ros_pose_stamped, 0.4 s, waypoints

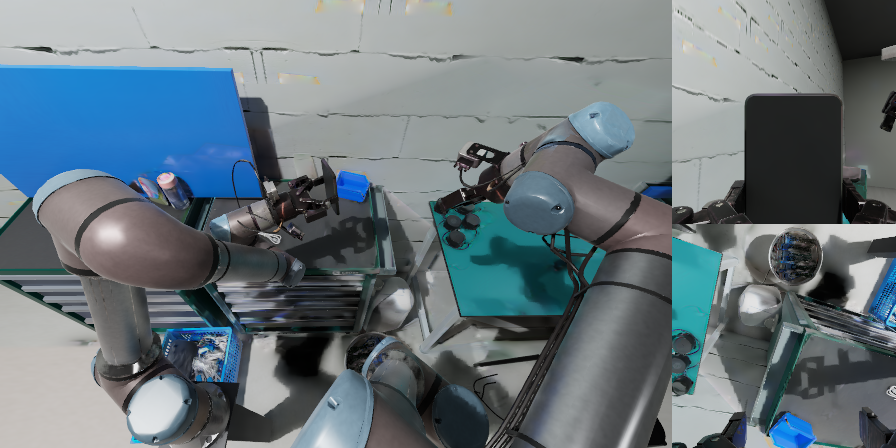R 402 -318 424, 38 22 -90, -38 92 7, 88. L 499 -18 366, 45 -89 11, -89 -45 0, 77. Camera -53 -34 904, 62 0 -78, 3 -100 2
right_pose: {position: {x: 0.4019, y: -0.3177, z: 0.4238}, orientation: {x: -0.182, y: 0.957, z: 0.075, w: 0.212}}
right_gripper: {position: 0.0876}
left_pose: {position: {x: 0.4993, y: -0.0176, z: 0.3658}, orientation: {x: 0.569, y: -0.349, z: 0.633, w: 0.391}}
left_gripper: {position: 0.0775}

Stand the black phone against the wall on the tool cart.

right_pose: {position: {x: 0.4458, y: -0.2276, z: 0.4240}, orientation: {x: -0.444, y: 0.848, z: 0.217, w: 0.193}}
left_pose: {position: {x: 0.4991, y: -0.0177, z: 0.3661}, orientation: {x: 0.569, y: -0.350, z: 0.633, w: 0.391}}
left_gripper: {position: 0.0372}
